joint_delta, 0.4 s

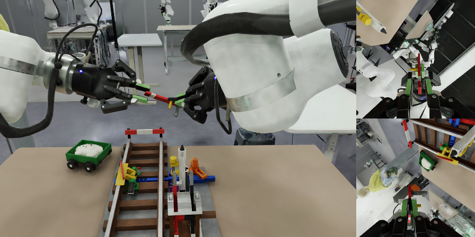R joints 42 -20 5 -137 81 183 51, 470 -36 330, 65 61 -45, -67 19 -71, 5. L joints -55 -12 39 -123 -76 112 -18, 483 53 341, -3 -97 -26, 67 -21 71, 20. Camera -108 -34 557, 90 1 -43, 1 -100 -1

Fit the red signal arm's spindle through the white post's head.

R500500500500500500500495 L493507493502488513503501
